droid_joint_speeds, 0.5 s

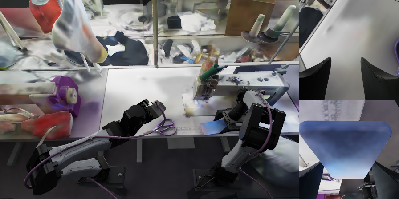R joints -20 101 68 -68 -7 59, 251 -317 61, -12 17 -98, -98 -19 9, 76. L joints -52 60 39 2 -24 29, 273 64 209, 85 -44 -30, -52 -63 -57, 46. Camera -162 23 889, 57 4 -82, 4 -100 -2

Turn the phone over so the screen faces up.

[0.06, -0.03, 0.14, -0.21, 0.02, -0.18, 0.35, -0.25, 0.48, -0.28, 1.09, 0.09, 0.59, 0.48]
